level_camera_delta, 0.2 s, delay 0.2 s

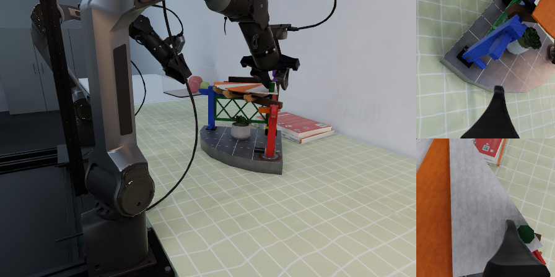R 173 109 708, 43 76 48, 76 -2 -65, 40. L -74 120 917, 69 70 -16, 30 -48 -82, 49. Camera 337, 0 34 94, 100 0 0

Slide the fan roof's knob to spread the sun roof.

R477463495505502507501 L500500500500500500501
